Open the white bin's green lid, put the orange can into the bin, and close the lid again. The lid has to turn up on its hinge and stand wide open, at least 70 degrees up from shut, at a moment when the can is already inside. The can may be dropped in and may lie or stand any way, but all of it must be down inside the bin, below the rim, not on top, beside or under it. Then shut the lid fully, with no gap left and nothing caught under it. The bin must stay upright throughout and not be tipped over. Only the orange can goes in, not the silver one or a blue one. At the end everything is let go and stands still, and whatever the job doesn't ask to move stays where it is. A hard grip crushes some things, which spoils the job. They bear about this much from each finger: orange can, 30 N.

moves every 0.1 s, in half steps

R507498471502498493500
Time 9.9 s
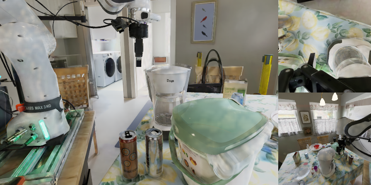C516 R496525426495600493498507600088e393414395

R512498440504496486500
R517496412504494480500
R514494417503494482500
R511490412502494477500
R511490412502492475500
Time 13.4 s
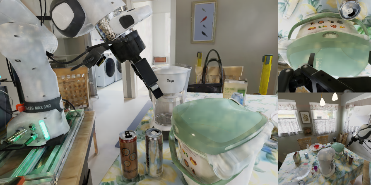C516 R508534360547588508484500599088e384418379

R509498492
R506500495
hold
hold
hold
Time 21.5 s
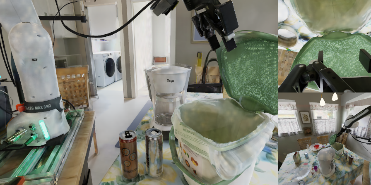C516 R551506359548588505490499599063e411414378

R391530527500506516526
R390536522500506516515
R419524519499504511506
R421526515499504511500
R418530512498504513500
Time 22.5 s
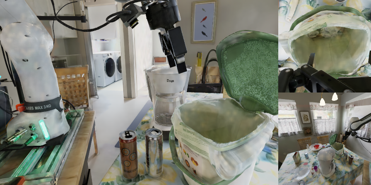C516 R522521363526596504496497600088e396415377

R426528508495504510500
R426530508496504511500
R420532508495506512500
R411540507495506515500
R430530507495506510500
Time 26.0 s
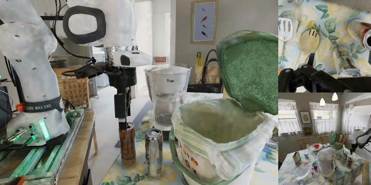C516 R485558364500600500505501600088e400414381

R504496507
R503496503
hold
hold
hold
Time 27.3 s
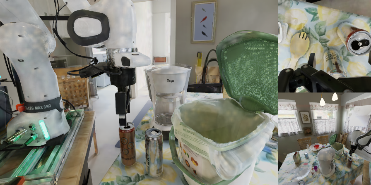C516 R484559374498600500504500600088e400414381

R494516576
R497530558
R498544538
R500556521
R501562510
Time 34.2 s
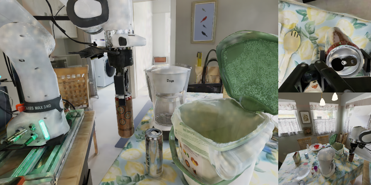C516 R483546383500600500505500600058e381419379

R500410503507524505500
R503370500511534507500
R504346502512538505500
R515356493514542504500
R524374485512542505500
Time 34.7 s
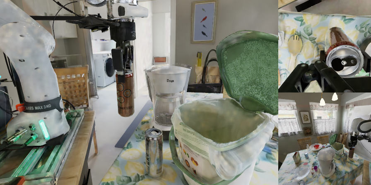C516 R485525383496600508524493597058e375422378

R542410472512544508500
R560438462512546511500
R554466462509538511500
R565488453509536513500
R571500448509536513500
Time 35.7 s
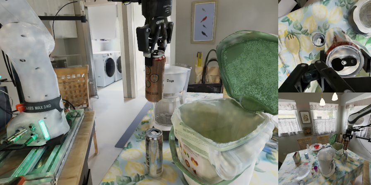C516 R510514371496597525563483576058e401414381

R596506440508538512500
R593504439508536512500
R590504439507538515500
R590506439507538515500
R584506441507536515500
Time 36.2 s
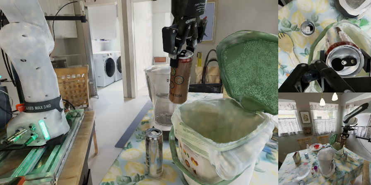C516 R527514364498595533578481559058e422414385

R582520446507538515500
R581534447509542516500
R560532454506536513500
R549550459506532513500
R541562465505528512500
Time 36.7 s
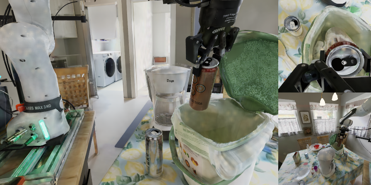C516 R540521360501592538589482541058e440419388

R528552471503522510500
R519564479503522510500
R514572486504522507500
R512578490502524506500
R509588492502524506500
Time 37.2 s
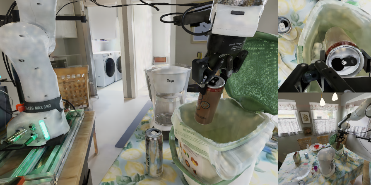C516 R545534360501591542594485531058e451424390

R505596496502524506500
R500594497502524506500
R496572493501520504500
R495560491501518504500
R495546491501516502500
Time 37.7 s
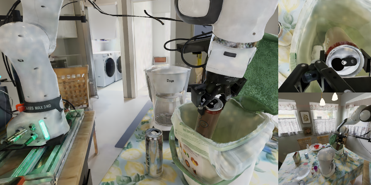C516 R546549363502590544596487523058e459429391

R497540490501516502500
R495536488501514502500
R494530487500514500500
R493526485500512500500e500502484
R491522487500510500500
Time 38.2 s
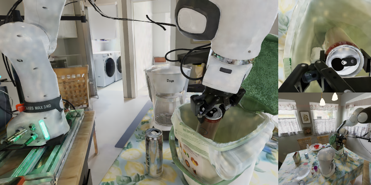C516 R547556364503589545597487518058e462432391

R491518487500510500500
R491516487500510500500
R494518487498510501500
R493512485498510501500
R491508484498508501500
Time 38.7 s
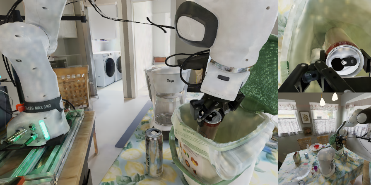C516 R547559365504589546598487516058e463433391

R491504484498508501500
R493500482497508500500
R493498482497508500500
R493498482497508500500
R491498487500506500500
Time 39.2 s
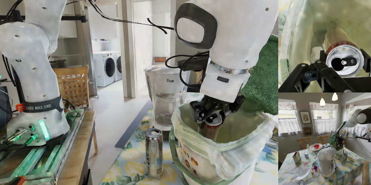C516 R547560363505589545598488515058e463433390

R491496492
R493494498
R497492503
R497492505
R498494504
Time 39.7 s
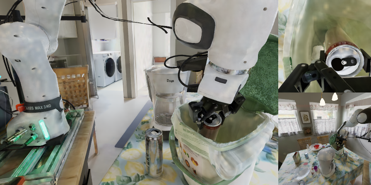C516 R546559363505589545598487513058e462432389

R497496503
hold
hold
hold
hold
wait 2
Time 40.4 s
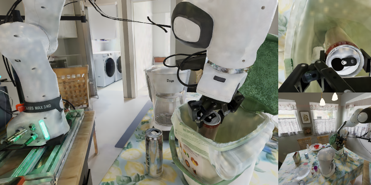C516 R546559363506589545598487513058e461432389

R499490493498500501531
R498478486498500501531
R491432484487500498527
R482390481479502494517
R478352490471504491507
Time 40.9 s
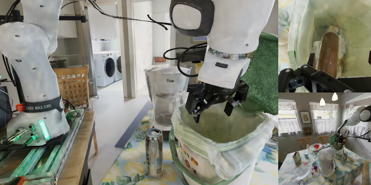C516 R546551359506592538598487514088e456428390

R473330505471506488500
R470326517474506488500
R471330522477506488500
R472336519477506488500
R475342516477508488500
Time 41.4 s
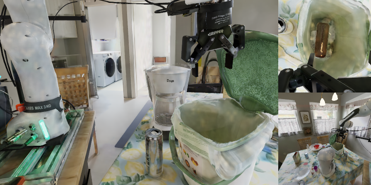C516 R544519360514597519598483514088e430416388

R478346514477508488500
R480346514477506491500
R501370517479504494500
R524390516482504497500
R554434511488504502500
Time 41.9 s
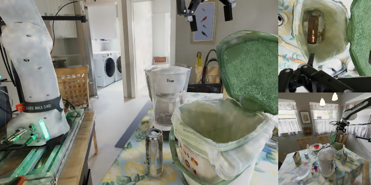C516 R545492364524597505596476513088e414413384

R579470506492504506500
R596498502495502510500
R582512501498502510500
R584534502498500510500
R582550504499498508500
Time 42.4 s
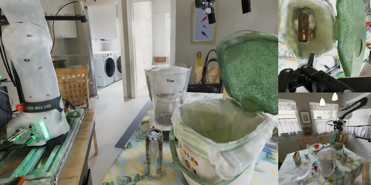C516 R557491365524597502596476512088e424414388

R578556505501498507500
R560566499501498502500
R540576495500496497500
R505568488503496485500
R476558487505496475500
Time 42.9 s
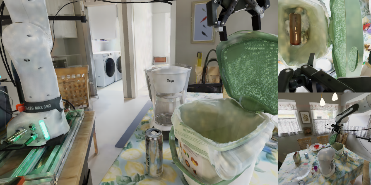C516 R565502366527596501596473512088e432416391

R441548487508496467500
R416538490510496463500
R400536496512496461500
R392540500513494460500
R398554500511494464500
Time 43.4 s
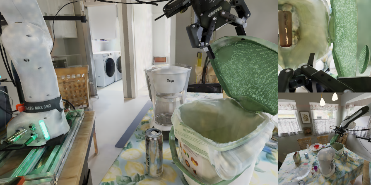C516 R554509362549587503586451511088e417413385

R406568501511494467500
R429560503509496477500
R439566502507496484500e472508455
R445568500505496488500e484512448
R455562496502496490500
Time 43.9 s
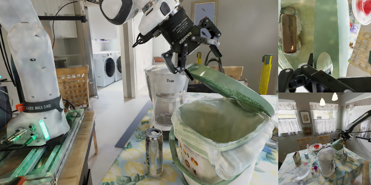C516 R542521362561579507578439510088e409415376

R456572495501498492500
R459576495502498493500
R465572496503496495500
R468578496503496495500
R474582494505496493500
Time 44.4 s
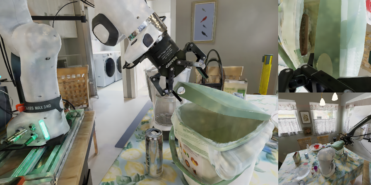C516 R534535362563577506576436510088e411419364

R482566494505498493500
R487568498503496495500
R495568494502496496500
R499570490
R501572489
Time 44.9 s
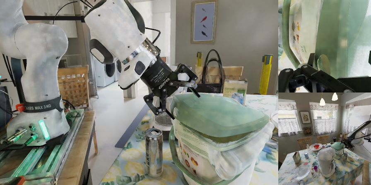C516 R530548363564576508576435509088e415427348

R501554486
R503538485
R499516480
R495502475
R478480471495498497500
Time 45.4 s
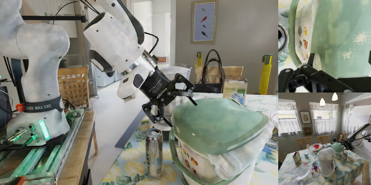C516 R529553364565576510575435508088e416433342

R464462467493498498500
R453422466493498495500
R443396467495498494500
R446380467495498497500
R448376470496500498500e348438658
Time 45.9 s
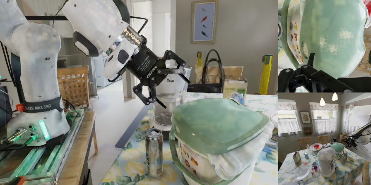C516 R523534362570570511570429509088e396427351

R461420476e402456625
R473462481497502505500e449472585
R484496487501502507500
R492510494501500507500
R496514493502500506500
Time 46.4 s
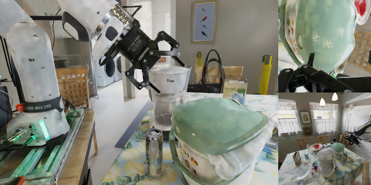C516 R520525361571570509569429510088e384422364

R497514490
R498514488
R498510488
R500506487
R502502487
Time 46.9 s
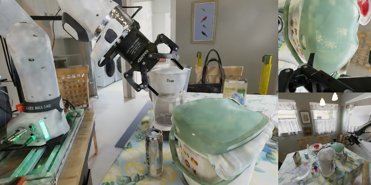C516 R519527360569572509571430509088e385422365

R503500492
R505500496
hold
hold
hold
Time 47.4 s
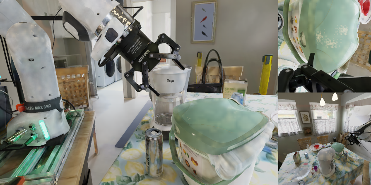C516 R519527359569572509571431509088e386422365

hold
R501498504
R501498504
R501498504
hold
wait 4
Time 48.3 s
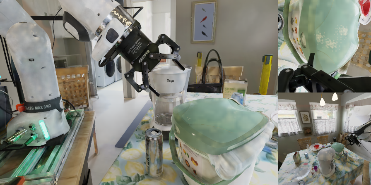C516 R519527359569572509571431510088e386422365

hold
hold
hold
hold
hold
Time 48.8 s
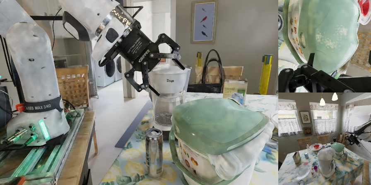C516 R519527359569572509571430509088e385422365

hold
hold
hold
hold
hold
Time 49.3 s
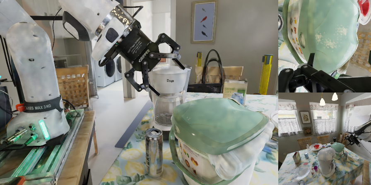C516 R519527359569572509571430509088e385422365

done
